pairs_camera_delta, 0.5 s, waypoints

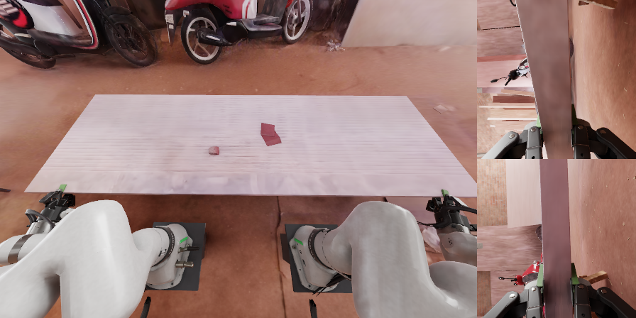R 1064 180 703, 38 -81 44, 1 48 88, 32. L -918 153 714, -8 -88 47, -5 47 88, 32. Camera 694, 0 -45 -89

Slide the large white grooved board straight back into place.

R: position x=-10 y=+32 z=-33 rotation rx=+2.8 ry=+1.1 rz=+0.4 grip=-31 | L: position x=-22 y=-29 z=-12 rotation rx=+2.5 ry=+0.9 rz=-0.2 grip=-32
